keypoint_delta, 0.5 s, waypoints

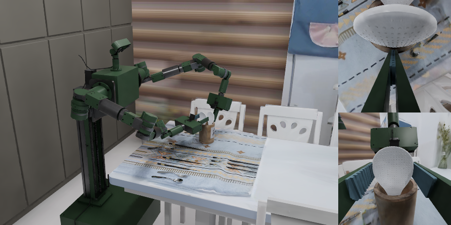R 198 691 1807, 78 -15 61, 62 2 -78, 62. L 271 722 1857, -27 94 -22, -61 1 79, 0. Camera 851, 0 34 94, 100 0 0

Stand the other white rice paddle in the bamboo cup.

R501504499508499491493497510 L500500500500500500500500500
